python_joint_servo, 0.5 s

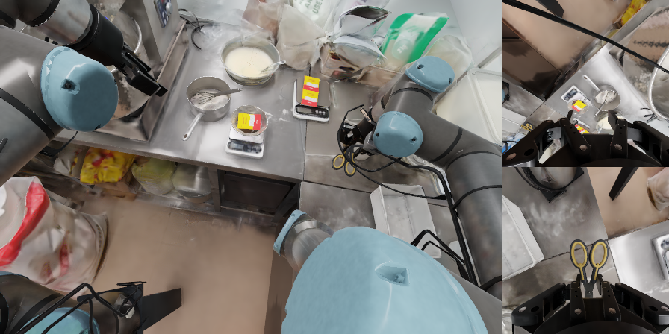R joints 48 -109 133 -115 -89 -5, 331 -422 147, 3 0 -100, 61 79 2, 32. L joints 59 -100 107 -121 -105 30, 466 98 341, 20 -42 -88, 90 44 -1, 68. Camera 57 -2 740, 40 -16 -90, -18 -98 10
right.servo_j([0.829, -1.902, 2.321, -2.010, -1.558, -0.084])
right.gripper.move(0.032)
left.servo_j([1.023, -1.754, 1.876, -2.106, -1.829, 0.517])
left.gripper.move(0.068)

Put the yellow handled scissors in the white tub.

right.servo_j([0.339, -2.166, 2.472, -1.920, -1.460, -0.947])
right.gripper.move(0.000)
left.servo_j([1.044, -1.899, 1.896, -1.984, -1.758, 0.398])
